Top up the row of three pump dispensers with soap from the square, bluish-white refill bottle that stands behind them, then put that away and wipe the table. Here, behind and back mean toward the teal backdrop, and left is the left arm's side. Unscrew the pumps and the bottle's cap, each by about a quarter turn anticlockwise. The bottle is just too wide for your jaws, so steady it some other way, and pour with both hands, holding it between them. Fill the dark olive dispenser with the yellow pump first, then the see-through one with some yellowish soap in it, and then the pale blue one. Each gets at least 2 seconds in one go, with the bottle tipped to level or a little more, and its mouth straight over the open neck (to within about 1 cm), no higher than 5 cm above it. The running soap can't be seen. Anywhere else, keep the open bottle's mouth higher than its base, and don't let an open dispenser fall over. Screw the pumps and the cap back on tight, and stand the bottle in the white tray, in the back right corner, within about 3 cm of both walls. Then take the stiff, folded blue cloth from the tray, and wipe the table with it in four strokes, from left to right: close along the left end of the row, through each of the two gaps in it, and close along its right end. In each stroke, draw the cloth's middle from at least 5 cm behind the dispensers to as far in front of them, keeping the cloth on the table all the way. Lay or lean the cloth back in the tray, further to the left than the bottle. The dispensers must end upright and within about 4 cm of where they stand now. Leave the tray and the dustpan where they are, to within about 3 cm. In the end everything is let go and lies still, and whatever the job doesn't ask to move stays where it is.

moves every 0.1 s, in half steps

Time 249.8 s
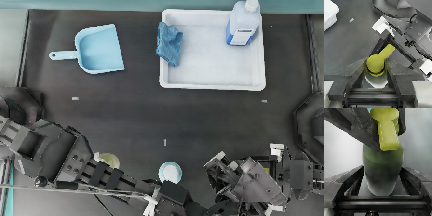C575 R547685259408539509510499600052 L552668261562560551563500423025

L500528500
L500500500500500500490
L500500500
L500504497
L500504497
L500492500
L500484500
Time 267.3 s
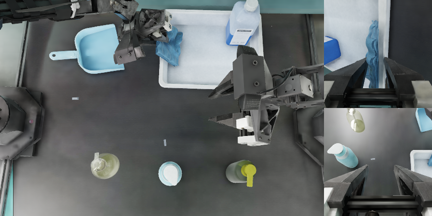C575 R522636287428570497497501600039 L501685348555583495417555502019

L504494505502500499477
L499500506500498500486
L500498503500498500487
L500498503500498500487
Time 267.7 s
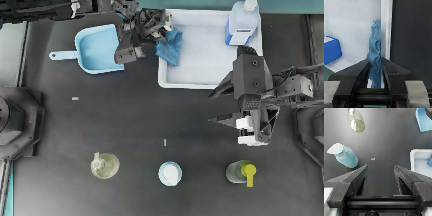C575 R522636287428570497497501600039 L501685348555583495417555502013

hold
hold
hold
L501496502
hold
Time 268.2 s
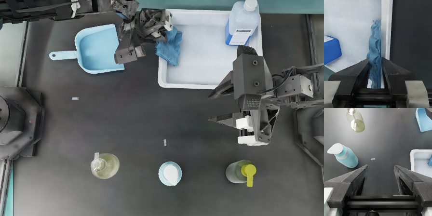C575 R522636287428570497497501600039 L501685348555583495416555501013

hold
L493480501
L484464503
L481432502
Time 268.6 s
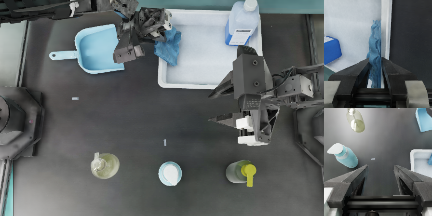C575 R522636287428570497497501600039 L500683348554584495416554501013

L480408504
L480388501502494499490
L479378496502488499490
L472396484498478501490
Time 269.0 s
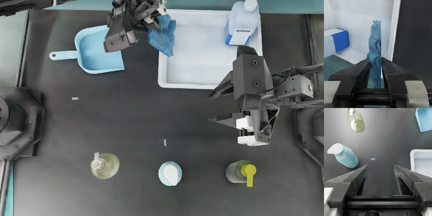C575 R522636287428570497497501600039 L496667348553585497415553494013

L466418474497470505490
L462444456494466508490
L457466445492468509490
L452484436492468512490
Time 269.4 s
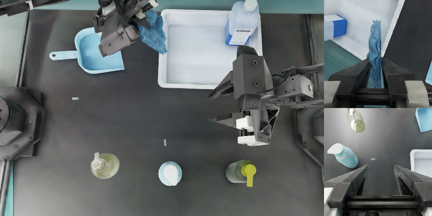C575 R522636287428570497497501600039 L489658342548587504417547471013

L448492434490468513490
L444502432489468514490
L443510430489468514490
L459510453493480511490
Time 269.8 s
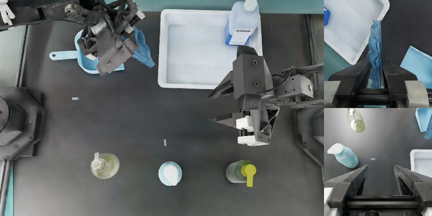C575 R522636287428570497497501600039 L480658331540591507423538449013

L461512452493482511490
L451520447492476512490
L462516454494482508490
L460520450493482511490
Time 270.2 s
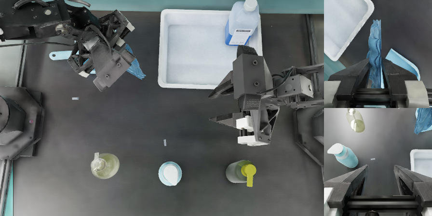C575 R522636287428570497497501600039 L474660324534594508429531436013

L450526448490476513490
L458524455493482511490
L456526453493482511490
L448532449492476512490
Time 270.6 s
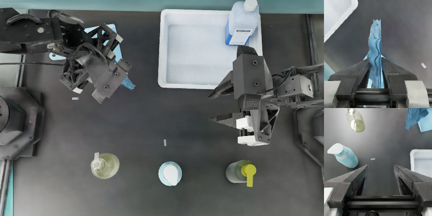C575 R522636287428570497497501600039 L466663316527596508439523424013

L457526457493482511490
L455528454493480511490
L447532451493474514490
L456528459495482512490
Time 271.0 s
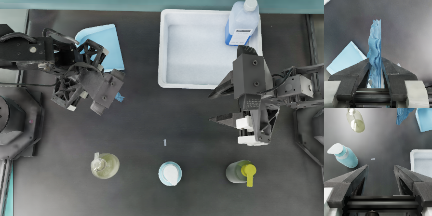C575 R522636287428570497497501600039 L459667308520598506452516414013

L456530459495482512490
L448534455493474514490
L460528463495482509490
L457528463493480511490
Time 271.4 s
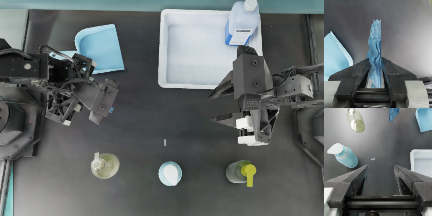C575 R522636287428570497497501600039 L452671301514599505465510407013

L451532460493474514490
L459528466495482512490
L464524465495484509490
L463524468495482509490
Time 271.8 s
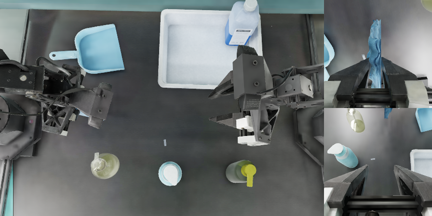C575 R522636287428570497497501600039 L446674295509600503480504402013

L463524468495482509490
L469520478498490510490
L475518482496492508490
L476518483498490507490
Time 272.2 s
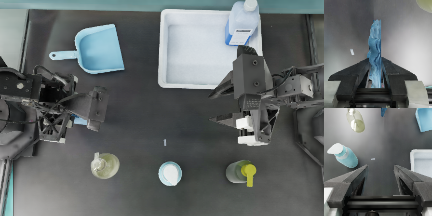C575 R522636287428570497497501600039 L442676291506600501490501401013

L477518485498492507490
L479516486498494507490
L481514487498494507490
L480514488498492507490
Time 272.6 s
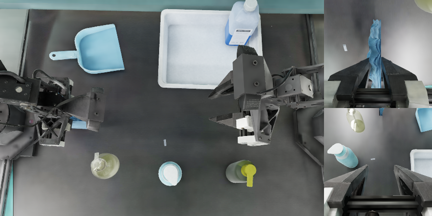C575 R522636287428570497497501600039 L440677289504600499497499400013

L479516486498494507490
L482514491499498506490
L486512493
L489510496
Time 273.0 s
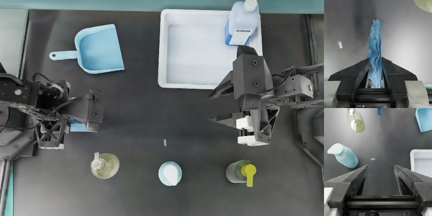C575 R522636287428570497497501600039 L439678287503600498500498400013

L489510499
L490510500
L489510499
L494506499
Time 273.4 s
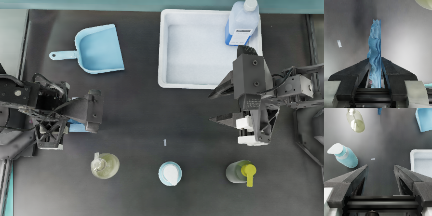C575 R522636287428570497497501600039 L438678287502600498499498400013

L496504498
hold
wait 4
L503506500
L507510502
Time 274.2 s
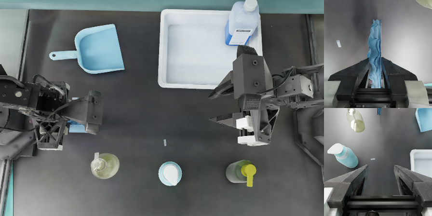C575 R522636287428570497497501600039 L438679287501600498499498400013

L510512502
L510512502
L510512502
L511512504
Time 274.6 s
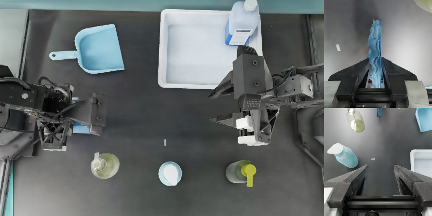C575 R522636287428570497497501600039 L440681287501600498498498400013

L508514504
L505516503
L503514503
L501514504
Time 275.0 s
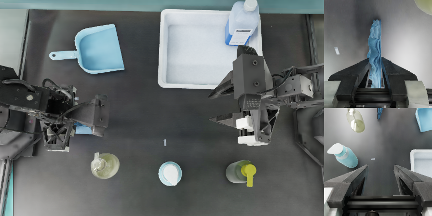C575 R522636287428570497497501600039 L440684287501600498498498400013

L501516504
L501516504
L500500500
L500500500
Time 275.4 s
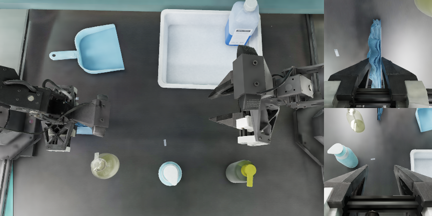C575 R522636287428570497497501600039 L441684287502600498498498400013

L498500501
hold
L498498501
L500496500
L501494502
L503492500
L504492499
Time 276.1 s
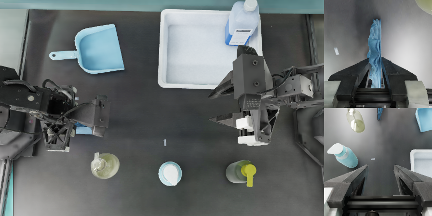C575 R522636287428570497497501600039 L440684287501600498498498400013

L506492501
L506492501
L507498505
L508502509502496499490
L508502478
